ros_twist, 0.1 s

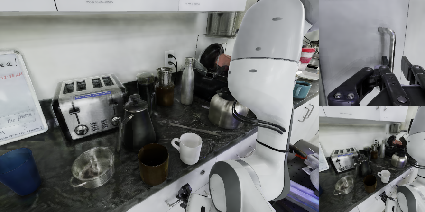R 277 414 -138, 71 -1 -70, -70 0 -71, 26. Camera 45 633 434, 75 -44 -49, -52 -85 -3

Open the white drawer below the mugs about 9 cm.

twist: {linear: {x: 0.000, y: 0.000, z: 0.000}, angular: {x: 0.00, y: 0.00, z: 0.00}}
gripper: {position: 0.026}
